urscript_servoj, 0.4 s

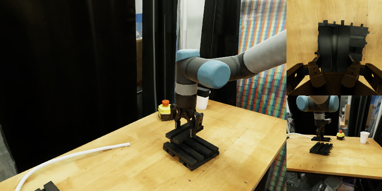R joints -192 -80 110 -120 -90 72, 530 23 96, 0 0 -100, -100 -10 0, 60. Camera 89 487 477, 79 -50 -35, -55 -83 -5
servoj([-3.3559, -1.3922, 1.9174, -2.0900, -1.5683, 1.2589])
rq_move(75)

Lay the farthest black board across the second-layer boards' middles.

servoj([-3.3880, -1.4113, 2.0130, -2.1761, -1.5695, 1.3286])
rq_move(195)
